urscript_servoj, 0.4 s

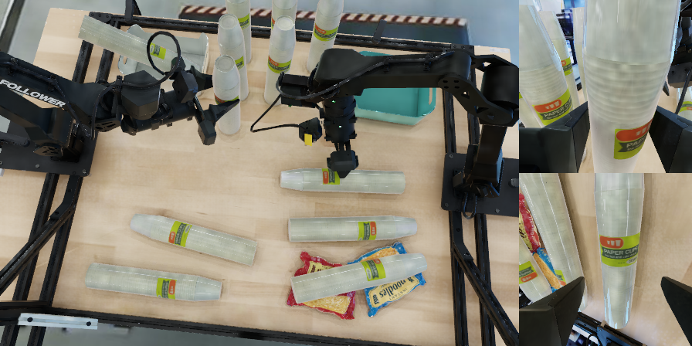R joints -13 114 84 -79 -20 -20, 9 -159 85, -39 -22 -89, 91 3 -40, 73. L joints 3 73 27 33 -27 -5, 93 89 188, 49 -84 -22, -87 -50 -4, 47. Camera -297 2 891, 31 1 -95, 9 -100 1
servoj([-0.2213, 1.9874, 1.4725, -1.3825, -0.3408, -0.3518]) # right
rq_move(22) # right
servoj([0.0580, 1.2815, 0.4640, 0.5776, -0.4717, -0.0808]) # left
rq_move(104) # left

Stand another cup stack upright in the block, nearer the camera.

servoj([-0.2152, 1.9762, 1.4402, -1.3728, -0.3285, -0.3892]) # right
rq_move(20) # right
servoj([0.0948, 1.2699, 0.4491, 0.5914, -0.4351, -0.1159]) # left
rq_move(136) # left
